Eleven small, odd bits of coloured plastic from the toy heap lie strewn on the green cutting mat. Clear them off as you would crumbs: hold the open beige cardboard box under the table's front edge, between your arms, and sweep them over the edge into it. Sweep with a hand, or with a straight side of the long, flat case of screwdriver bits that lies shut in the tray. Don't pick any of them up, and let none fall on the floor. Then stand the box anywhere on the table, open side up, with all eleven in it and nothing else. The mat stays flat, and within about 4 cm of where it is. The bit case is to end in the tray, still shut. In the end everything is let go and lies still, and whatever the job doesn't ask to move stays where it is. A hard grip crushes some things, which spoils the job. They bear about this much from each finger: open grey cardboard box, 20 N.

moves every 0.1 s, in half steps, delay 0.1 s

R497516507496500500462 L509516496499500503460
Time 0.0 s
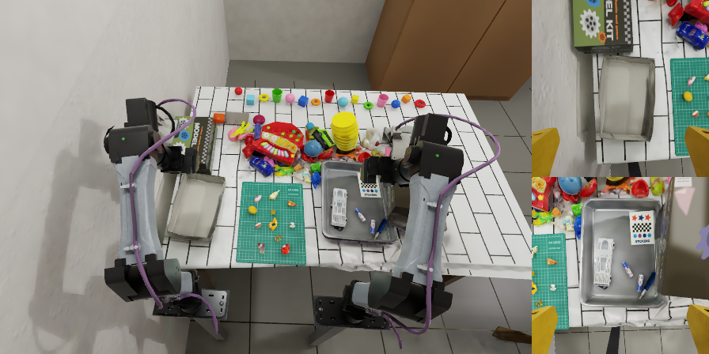C557 R581664361502588547600501493093 L443664369501588547600500496093

R492534513491502501462 L521534491502502506460
R490556521486504500480 L533552488502502511460
R485566531483504499500 L539550487509500513470
R486570538483506499500 L538542492514496515479
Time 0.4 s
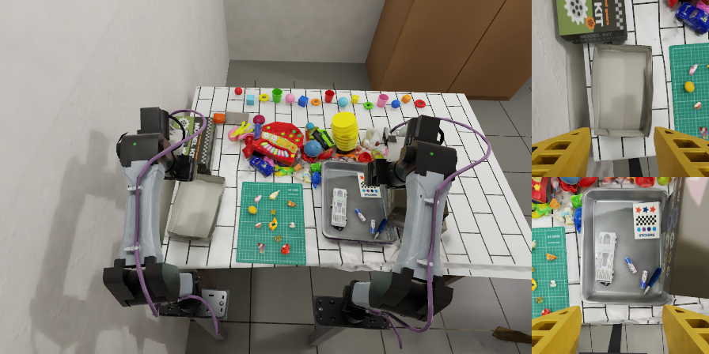C557 R579670362500591541600503494056 L448673367501591542600502492038

R489568538484508498500 L533544495516494514494
R490568535484510498500 L531546499518492512500
R488568536484510498500 L529548500518492512500
R488568536483510496500 L532546501519492514500
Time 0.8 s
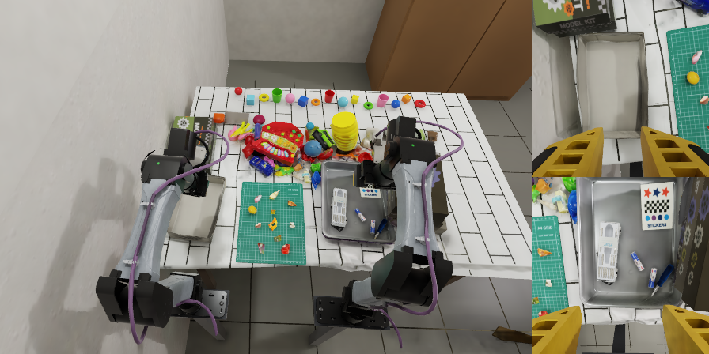C557 R576681366500595531600503492056 L455684363497590543599509488024

R488570536482510498500 L533544503519492514500
R488572534482510498500 L531546504519490511500
R487574532482510498500 L530548502519490511500
R486574530482508498500 L529548505519488511500
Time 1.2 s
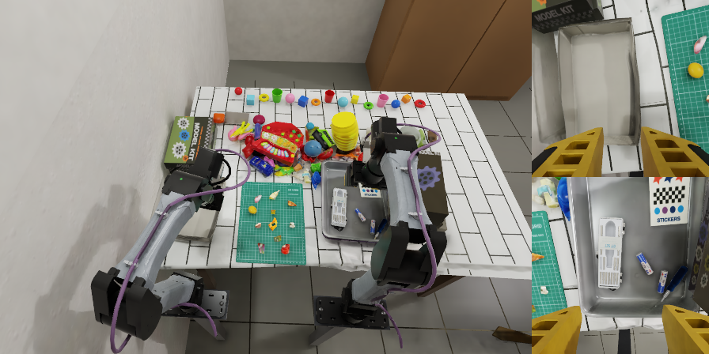C557 R573691371500598522599502490056 L462694360492589544598516485024

R485574529480508499500 L529548508521490510500
R485572529480508499500 L521550517520488509500
R487566525482508498500 L512550523519488507500
R489550519486506497500 L507536526517488504500
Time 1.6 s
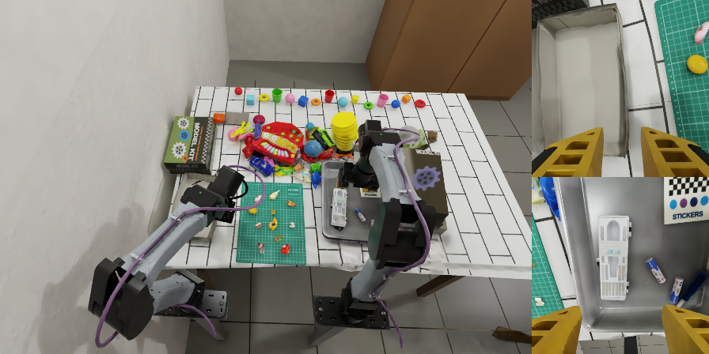C557 R571705375499600509599502487056 L468706359486587547596524485024

R490536518491504497500 L505530530516490502500
R494528516493504497500 L503522531513492501500
R494524516493504497500 L501522528511494502500
R495522515493504497500 L498520523508496502500
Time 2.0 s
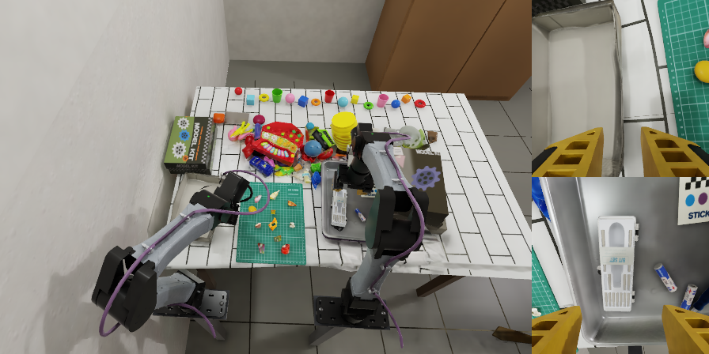C557 R569711377499600504599502485056 L469712361484585549596525487024

R494512513493502497500 L496512519508496502500
R494508513 L495510518508496502500
R494506513 L493510519507496503500
R495508510496502498500 L489514516505496504500
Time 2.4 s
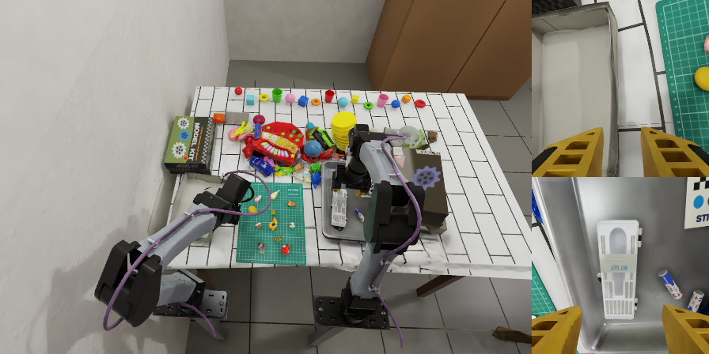C557 R569715379499600501599502484056 L470715363484585551596525488024

R495512510493502497500 L488514518505496504500
R495512510493502497500 L488512515505496504500
R495506508 L489506512505498504500
R496500505 L489502509
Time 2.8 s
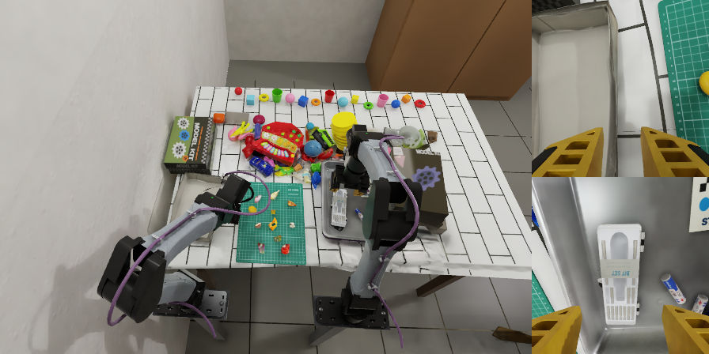C557 R568717380499600499599501483056 L470717364484584551596525489024

R496496505 L488500508
R496496505 L490500507
L489500505
L489500505
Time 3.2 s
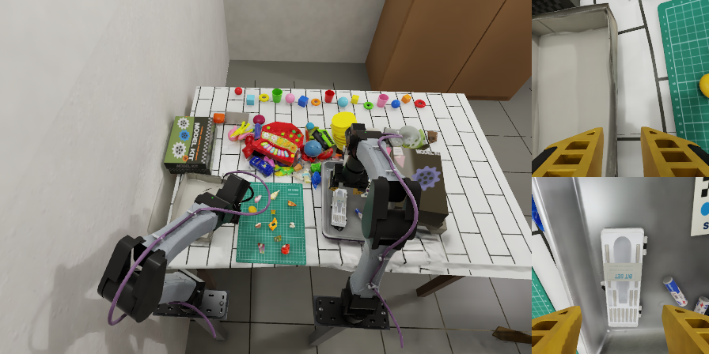C557 R567717381499600500599501483056 L470718365484584552596525489024

R503502493 L491500504
R502500492 L492500503
R502500492 L497500502
R500500493
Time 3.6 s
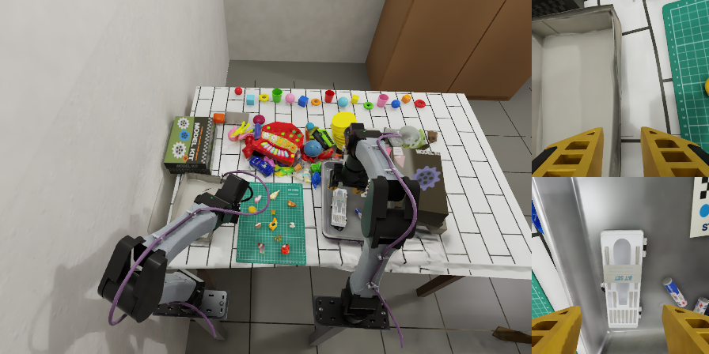C557 R568717381500600500599500483056 L469718365483583553596526490024

R501500494
hold
hold
hold
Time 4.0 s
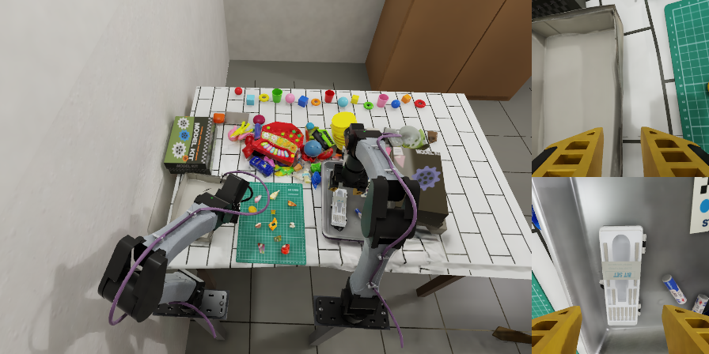C557 R568717380500600498599500483056 L468718366482583553596527490024

hold
R501516502 L494516494499502503492
R501534502 L488532489500504504492
R502556503 L485550491502506506500
R502570503 L484548498503506505500
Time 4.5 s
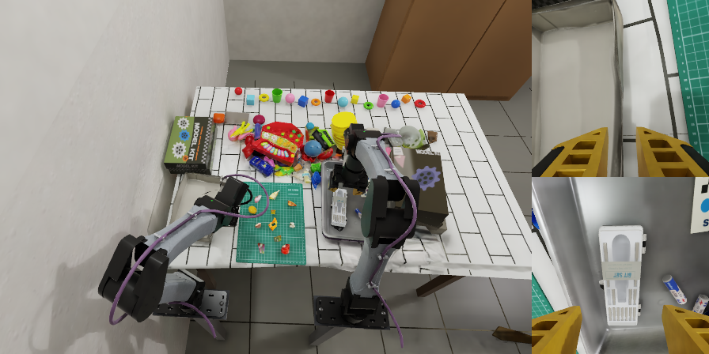C557 R568718380500600498599500483056 L467722364481583552595529489017

R502562506 L492530510506506501500
R502552511506498501500 L498522523507504500500
R501542513508498502500 L501516528508504497500
R502542511507498500500 L502518525506504498500
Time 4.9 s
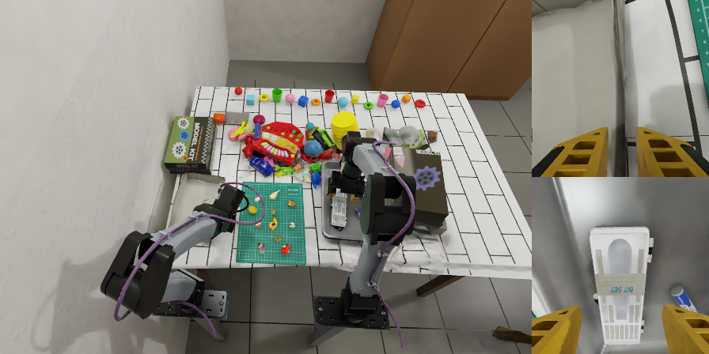C557 R568725379500600495599499483056 L464728363480583552594531487017

R503540508 L501516521505504497500
R502532506 L505508516505504497500
R502530506 L507508515504504495500
R502530506 L508510512
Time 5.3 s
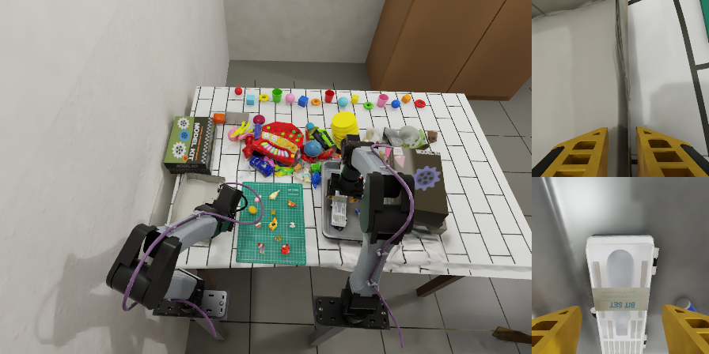C557 R568729380500600497599500483056 L463731366479582554594532488017

R502534503 L506514513
R501536502 L505516511
R501530502 L508510509
R501524502 L512506507501504494500
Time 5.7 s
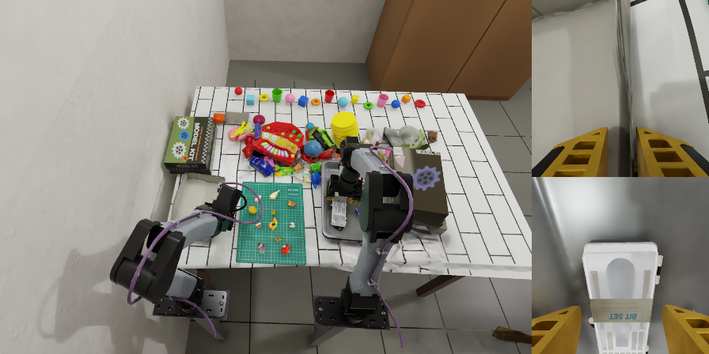C557 R568731380500600497599500483056 L463733367479581554594533488017

R501518502 L512504504498504494500
R503516501 L511504502498504494500
R502516499 L510502501498504494500
R502516499 L512502500498504494500
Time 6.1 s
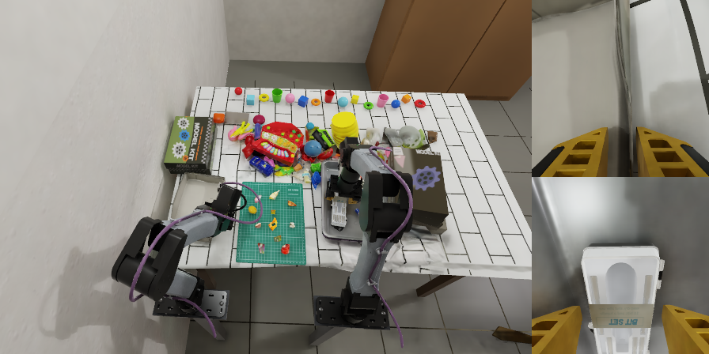C557 R568732381500600498599500483056 L462733368479581554594533488017

R502512499 L510502501498502494500
R502506503 L509500499
R502504503 L507500500
L504498502
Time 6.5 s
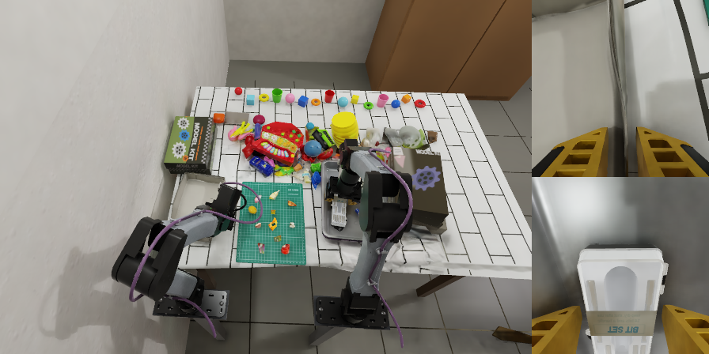C557 R568734381500600499599500484056 L463734368481582554594531487017

L503498501
hold
hold
hold
R499500498498500501460 L501498502500500500489
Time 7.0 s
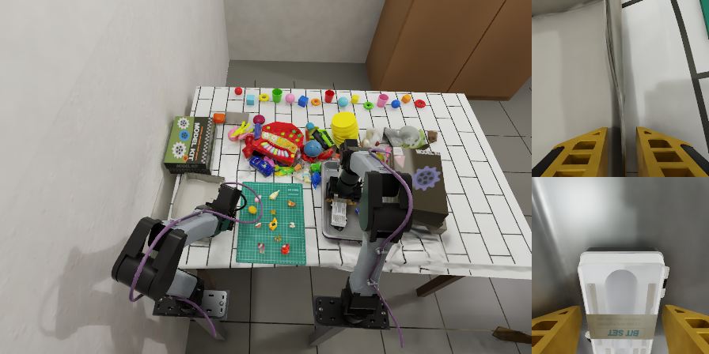C557 R568734381500600499599500484056 L464734368481582554594530486017

R499500498498500501460 L501498502500500500489
R499500498498500501460 L501498502500500500495
R499498498498500501460
R499500498498500501460
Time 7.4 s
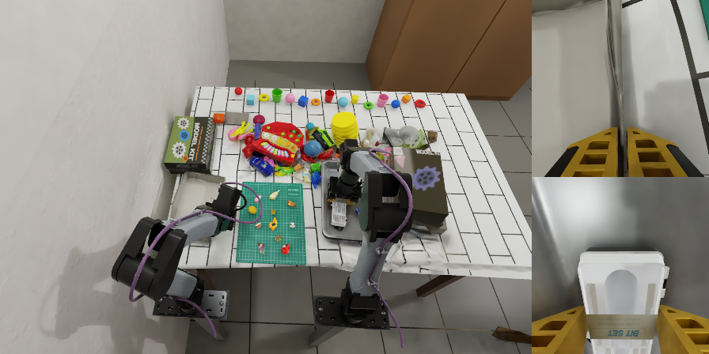C557 R568734381500600499599500484046 L464734368481582554594530486003

hold
hold
hold
hold
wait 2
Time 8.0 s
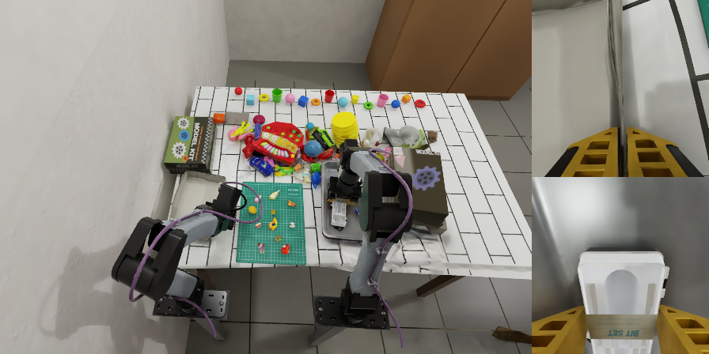C557 R568734381500600499599500484046 L464734368482582554594530486002

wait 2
R499482498 L502484496
R499466498 L507468493499500498500
R499444498 L510452489500498496500
R501422502 L512440485
R502414503 L512444482500500496500
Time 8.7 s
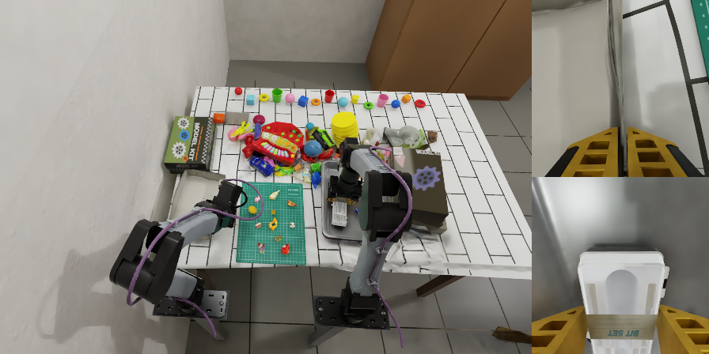C557 R568732380500600496599499484046 L465729369482582554595530487002

R500412500 L509456480497500495500
R500424496 L503476479
R500430496507502500490 L500490481
R501436497509502499490 L500494486
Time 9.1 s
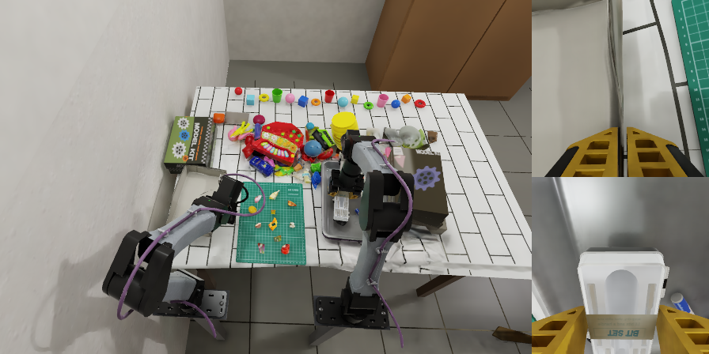C557 R568725381500600494599499484046 L466723368483583553595528487002

R500436500512502500490 L503494491
R499440503513500499490 L504492495
R500444504514502500490 L505490497
R502446506514502500490 L503490498
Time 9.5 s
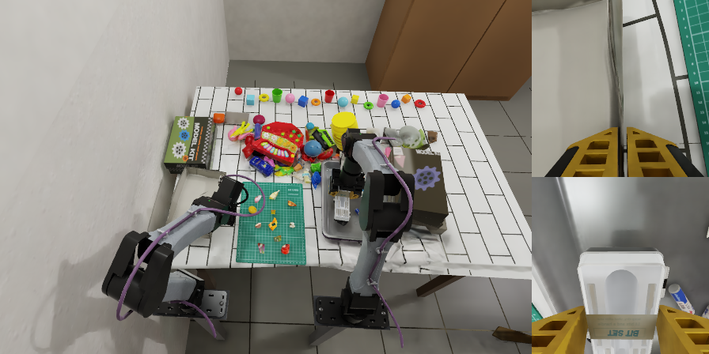C557 R568724380500600492599499484046 L466723366483584552595528487002

R500448507514502500490 L502494499
R500448507516500499490
R500450507516500499490
R500454507514502500490
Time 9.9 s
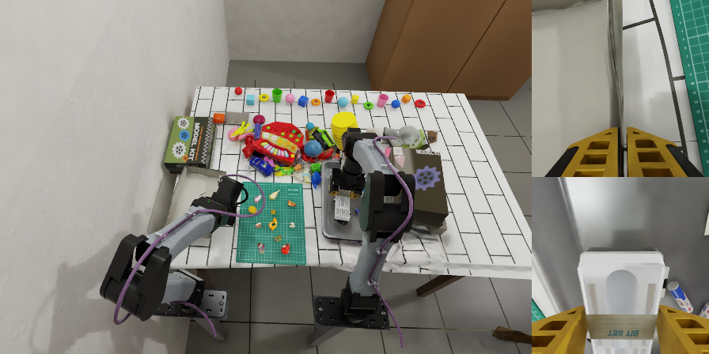C557 R568723380500600492599499484046 L466722366484583553595527487002

R500468507510502501490
R500486504
hold
R499506498
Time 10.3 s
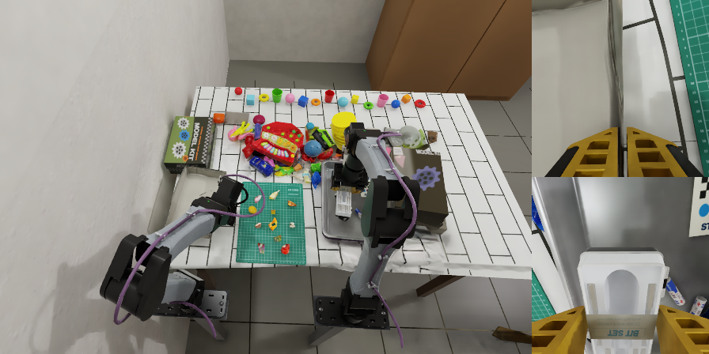C557 R568716381500600499599500484046 L466722366484583553595527487002

R499506498
R500506500
R500506500
R500506500
R500506500
R500504500
R500504500
R500504500
R500504500
R502504499
R500504500
R500504500
R500504500
R500504500
R491504501499492498490 L516500485500508500500
R481504503499486498490 L531498470500516500500
R468504506499476498490 L547498451500526500500
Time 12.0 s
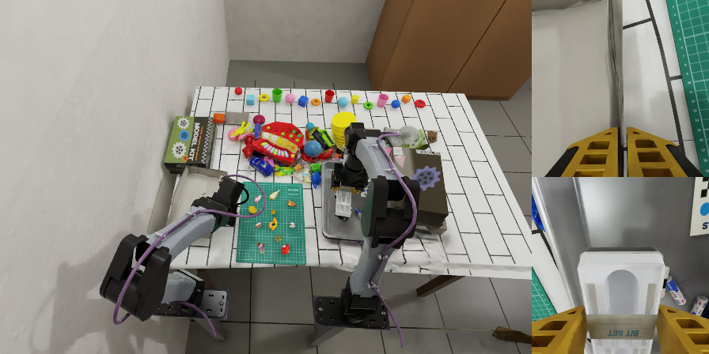C557 R568716381500600499599500484046 L468722366486583554595527484002

R459504510500468500490 L550502437498530501500
R450504511500462500490 L547512425495532503500
R449504514500460500490 L544516424494530506500
R450502518500460500490 L539518425493530507500
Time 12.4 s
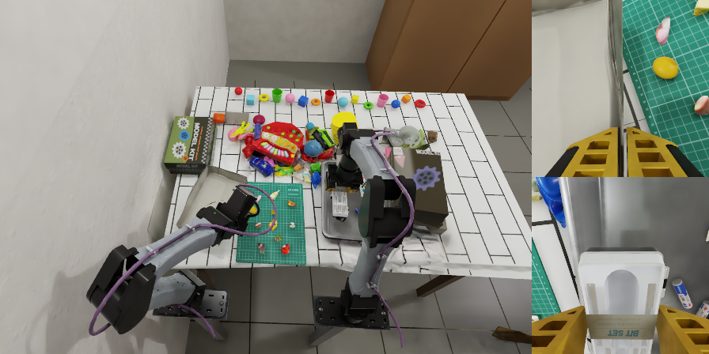C557 R563717381500600498600500495046 L480719358499582558591525467002

R448498519502458499490 L539516427495528508500
R447498518502458499490 L534516431495528508500
R448498515500458500490 L532516432497526509500
R449500514499458498490 L531514434498526508500
